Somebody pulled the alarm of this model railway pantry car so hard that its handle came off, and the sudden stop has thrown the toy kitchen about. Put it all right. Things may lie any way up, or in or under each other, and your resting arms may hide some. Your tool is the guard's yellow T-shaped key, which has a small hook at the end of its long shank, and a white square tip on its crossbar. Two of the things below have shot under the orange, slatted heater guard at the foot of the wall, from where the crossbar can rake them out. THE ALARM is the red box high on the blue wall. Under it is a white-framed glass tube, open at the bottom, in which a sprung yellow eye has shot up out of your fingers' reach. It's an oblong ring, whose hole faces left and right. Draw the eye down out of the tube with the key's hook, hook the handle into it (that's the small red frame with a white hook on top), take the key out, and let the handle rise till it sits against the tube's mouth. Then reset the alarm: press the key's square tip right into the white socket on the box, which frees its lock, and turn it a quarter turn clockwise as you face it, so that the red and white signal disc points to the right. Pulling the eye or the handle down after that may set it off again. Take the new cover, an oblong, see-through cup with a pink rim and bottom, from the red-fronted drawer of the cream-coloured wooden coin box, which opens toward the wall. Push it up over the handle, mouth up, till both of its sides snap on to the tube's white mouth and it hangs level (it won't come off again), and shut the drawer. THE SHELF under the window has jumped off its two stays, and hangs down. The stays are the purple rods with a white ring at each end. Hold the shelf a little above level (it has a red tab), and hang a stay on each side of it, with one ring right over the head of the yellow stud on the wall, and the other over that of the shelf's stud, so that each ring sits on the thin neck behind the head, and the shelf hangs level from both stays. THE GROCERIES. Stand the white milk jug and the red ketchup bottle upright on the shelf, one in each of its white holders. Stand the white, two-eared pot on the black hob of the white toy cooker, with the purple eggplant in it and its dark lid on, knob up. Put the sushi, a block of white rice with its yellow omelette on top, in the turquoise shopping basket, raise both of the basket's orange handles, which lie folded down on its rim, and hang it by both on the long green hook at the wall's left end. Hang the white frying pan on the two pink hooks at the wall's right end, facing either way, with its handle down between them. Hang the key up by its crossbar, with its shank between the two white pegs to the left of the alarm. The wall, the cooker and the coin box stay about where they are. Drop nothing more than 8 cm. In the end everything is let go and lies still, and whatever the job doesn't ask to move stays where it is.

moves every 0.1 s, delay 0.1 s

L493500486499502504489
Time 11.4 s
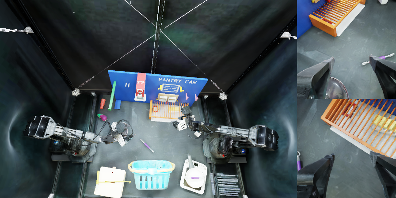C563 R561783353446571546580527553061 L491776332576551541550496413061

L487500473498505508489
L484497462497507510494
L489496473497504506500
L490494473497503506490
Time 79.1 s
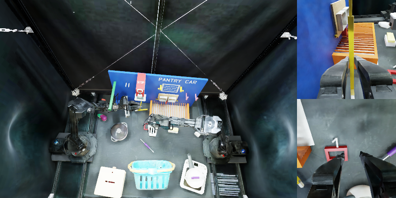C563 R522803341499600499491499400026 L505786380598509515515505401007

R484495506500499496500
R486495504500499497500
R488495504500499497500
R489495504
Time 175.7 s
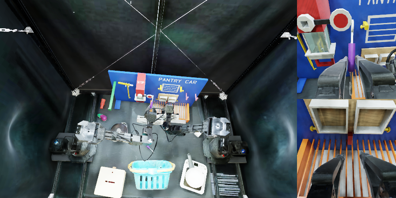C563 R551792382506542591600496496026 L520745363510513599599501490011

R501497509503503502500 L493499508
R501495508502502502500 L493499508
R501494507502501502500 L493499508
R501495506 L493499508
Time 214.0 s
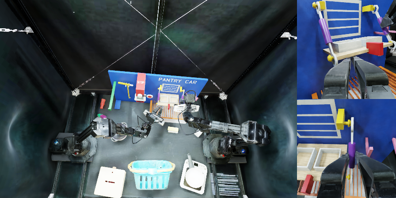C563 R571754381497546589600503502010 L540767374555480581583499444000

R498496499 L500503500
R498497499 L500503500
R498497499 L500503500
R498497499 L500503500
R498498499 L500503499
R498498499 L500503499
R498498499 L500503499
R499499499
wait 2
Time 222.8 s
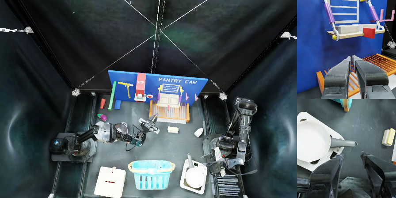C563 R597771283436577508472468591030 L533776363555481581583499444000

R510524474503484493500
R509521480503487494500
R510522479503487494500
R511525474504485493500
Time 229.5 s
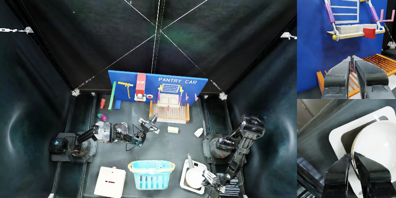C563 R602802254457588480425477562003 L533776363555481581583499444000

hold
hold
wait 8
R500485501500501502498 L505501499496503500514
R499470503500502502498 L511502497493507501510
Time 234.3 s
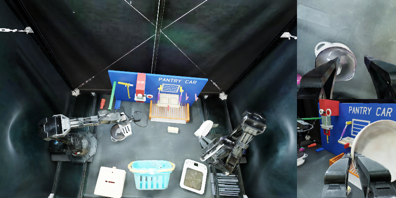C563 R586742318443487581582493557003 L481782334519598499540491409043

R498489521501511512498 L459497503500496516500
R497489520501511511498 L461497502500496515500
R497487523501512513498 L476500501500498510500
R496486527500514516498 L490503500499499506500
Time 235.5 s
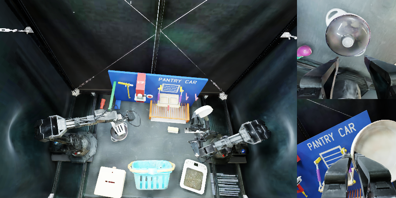C563 R583732349503476597591541507003 L466780335499600499544500410043

R495488534501516517498
R495489534500516516498
R495489532500515515498
R496490527500513514498
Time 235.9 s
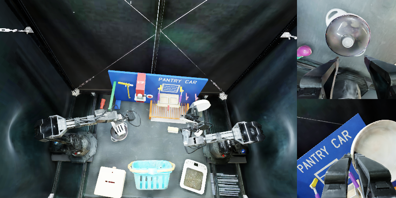C563 R581729363530480593579559487003 L466780335498600499545500410043

R496492522500510511498
R498493513501506507498
R498494510501505506498
R498494510501505506498
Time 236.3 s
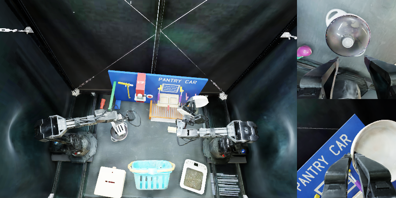C563 R580728369540484590572566480003 L466780335499600499545500411043

R498494510501505506498
R499494509501505506498
R499494508501504505498
R499494508501504505498
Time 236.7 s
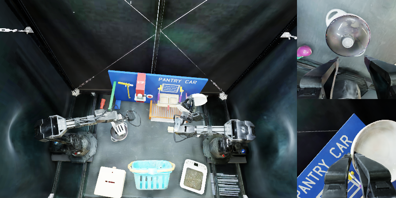C563 R579727373546487588567570476003 L466780335499600499545500411043

R499494508501504505498
R499495506501504504498
R500495503501502503498
R500496501
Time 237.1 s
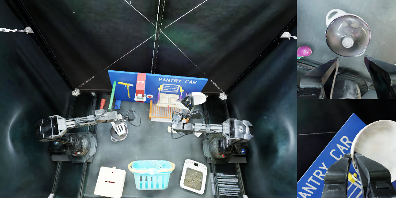C563 R579727375550489586563573473003 L466780335499600499545500411043

R501495500
R501495500
R500495499
R500496499
R501497500
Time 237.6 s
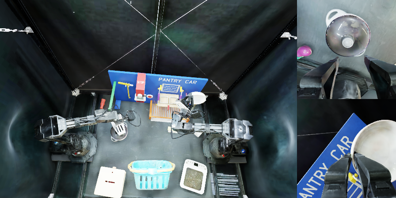C563 R579726375550489586562573473003 L466780335499600499545500411043

R500497499
R501498499
hold
hold
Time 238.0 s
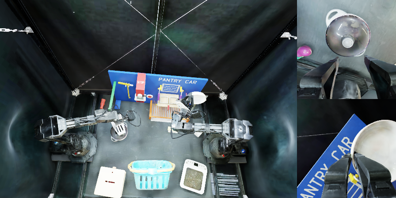C563 R579726375550489586562574473003 L466780335499600499545500411043

hold
R502499509503500502498
R502500519506499504498
R502501526504500502498
R501503528502500500498
R500506527
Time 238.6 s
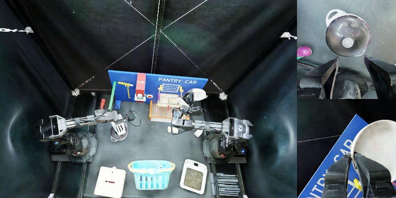C563 R580725383551486585559578477003 L466780335499600499545500411043

R499506526
R498514518
R497520509
R496520503
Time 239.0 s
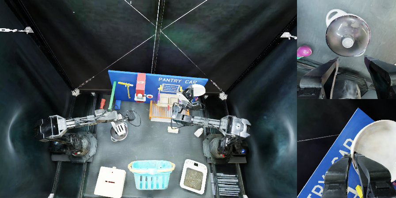C563 R581727389551486585558579478003 L466780335499600499545500411043

R498520501499499497498
R498519501498499497498
R499518501498500497498
R499516500
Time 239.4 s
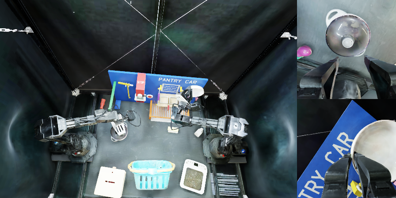C563 R580731389550486585558579479003 L466780335499600499545500411043

R499516500
R500515500
R500515500
R500513500
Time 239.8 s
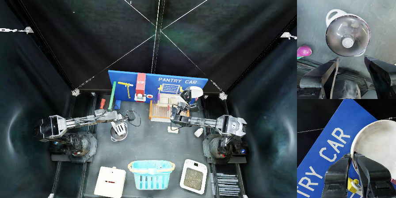C563 R580735390550486585558579479003 L466780335499600499545500411043

R500511500
R500508500
R500507500499500498516
R500507500499500498516
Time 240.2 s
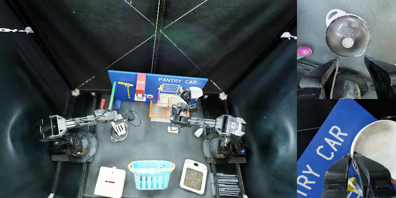C563 R580736390550486585558579479005 L466780335499600499545500411043

R500507500499500498512
R500505499
R500503499
R500502500
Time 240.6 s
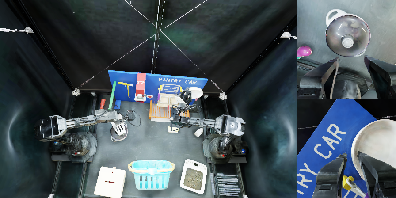C563 R580737389550486585559578478018 L466780335499600499545500411043

hold
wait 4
R495502491 L500511503
R490503484 L499522506
R488503481 L497527506
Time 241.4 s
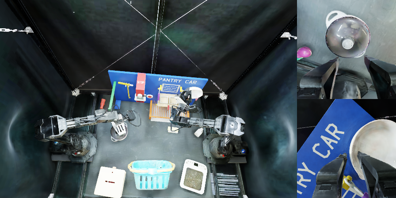C563 R580738388551486585559577477018 L467782336500600500545500411043

R487502481 L496524504
R489500484 L496519501
R490500487 L495515500
R492499489 L495513500
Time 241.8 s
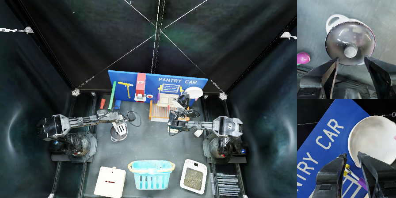C563 R576740382550485585560577478018 L467788337500600500545500411043

R493499491 L495512500
R493499491 L495511500
R494499494 L496508500
R496498497 L496509500
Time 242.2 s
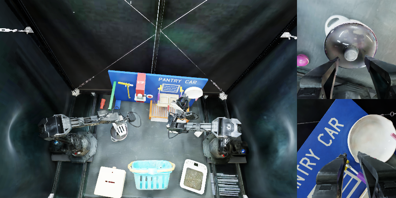C563 R575740379550485585560577478018 L467791337500600500545500411043

R497498499 L495511500
R498498499 L495510500
R498498499 L495507499
R498498499 L495505499
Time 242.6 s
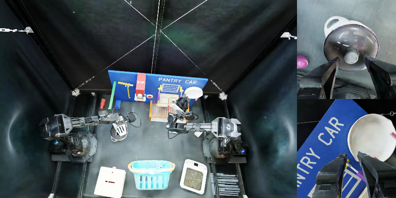C563 R575740379550485585560577478018 L467792337500600500545500411043

R498498499 L495505499
R499498499 L495505500
L495505500499500501460
L496503500499499501460
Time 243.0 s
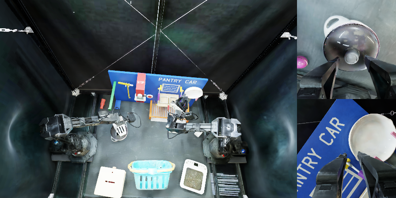C563 R574740379550486585559577478018 L467793337500600500545500411036

L498501499499499500471
L499501499499500500474
L498501499499500501474
L498501499500500501474
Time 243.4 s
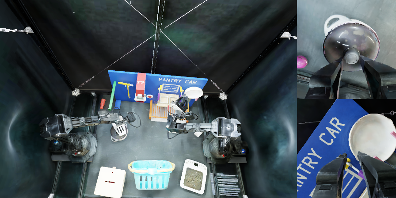C563 R574740379550486585559577478018 L466793337500600499545499411026

L499501499
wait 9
R504506497494498502510 L503487498
R508512493489496504510 L507473497500502501490
R510514492487495504505 L512466497
R511516492486495503510 L526471494501505497490
R512517492486495503510 L537479491501507497490
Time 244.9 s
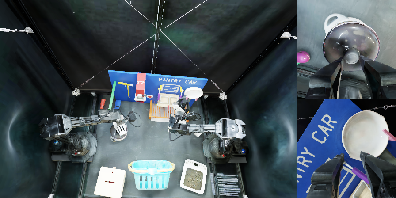C563 R576743377546500589556577471031 L469786336497600498543500410026

R512517492486495503506 L541485489500509498490
R512518492486495503510 L543490488500509498490
R512519492485495503509 L544493488500509498490
R512518492486495503505 L544494488500509498490
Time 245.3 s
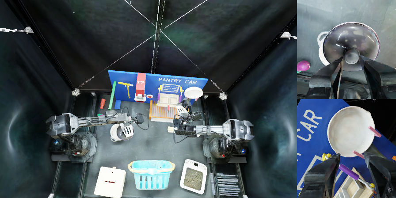C563 R579748374542515590554575462042 L480784333497600499535500406026

R512519491486495502510 L544497487500509498490
R512519491485494502510 L544500487500509497490
R511519491486494502506 L542502487500509497490
R512519491486495503500 L541505487500509497490
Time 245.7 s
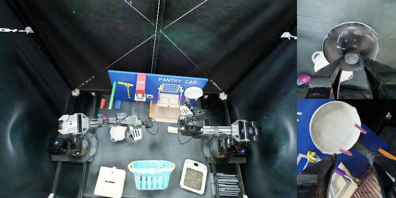C563 R583753371535533588553571453054 L494786330497600499525500403026

R512520491486495503500 L542508488500508497490
R512520492486495503500 L541509488500508497490
R513520492486495502500 L540511488500508497490
R514520492485496502500 L540512488500508497490
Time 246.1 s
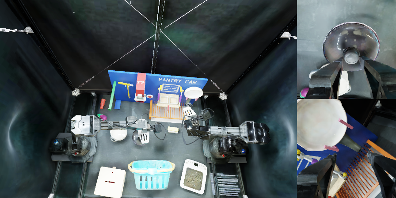C563 R586759368526549583553565445054 L506792326496600499516499401026

R514520493486496502500 L538512488500508497490
R514520493486496503500 L538513488500508497490
R514521492486495503500 L538514487500508496490
R513520492486496503500 L537513488500507496490
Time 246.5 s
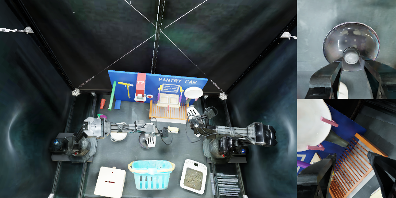C563 R590764365519563575553558438054 L517800324496600499507499400026

R514523491484495503500 L526504491500505496490
R516526489481494504500 L516495494500503496490
R518527488479494505500 L510489496500501496490
R518528488479494505500 L508488497500501497490
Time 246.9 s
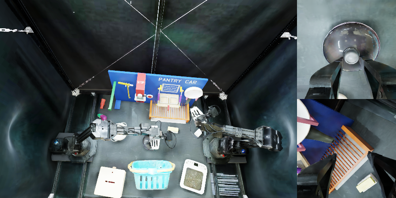C563 R594770361509578562556547432054 L523805322496600499503499400026

R517528487479494506500 L508488497500501497490
R517529487479495506500 L506491497
R517529487479495506500 L503494497
R516528486478495506500 L502495499
